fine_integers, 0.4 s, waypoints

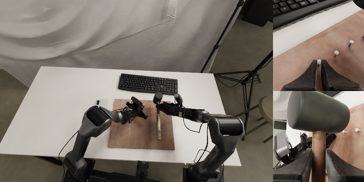R 343 -109 123, 42 79 -44, 2 -50 -87, 19. L 386 -10 30, 64 -49 -59, -61 -79 0, 6. Camera -104 15 946, 56 2 -83, 5 -100 1
34278,-10925,12349,-20456,2447,-4684,1854,38560,-963,3003,24280,-8195,12370,555

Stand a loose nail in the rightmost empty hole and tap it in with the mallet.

34257,-10926,12340,-20456,2457,-4675,0,38647,-967,2205,24407,-8215,12258,0
